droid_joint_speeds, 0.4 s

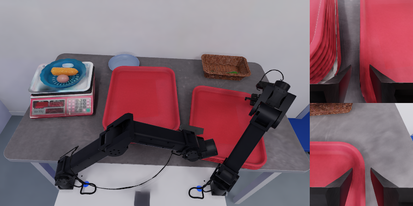R joints -39 117 81 -16 -19 -22, 436 -578 61, 63 -11 -77, -17 -99 1, 35. L joints -83 138 111 -43 -48 -63, 201 -196 55, 75 -11 -65, -16 -99 -2, 34. Camera -273 -23 840, 65 -1 -76, 3 -100 4

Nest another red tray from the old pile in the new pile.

[0.16, -0.34, 0.24, -0.57, 0.09, 0.10, 0.60, 0.01, -0.44, -0.07, -0.39, 0.00, -0.02, 0.60]
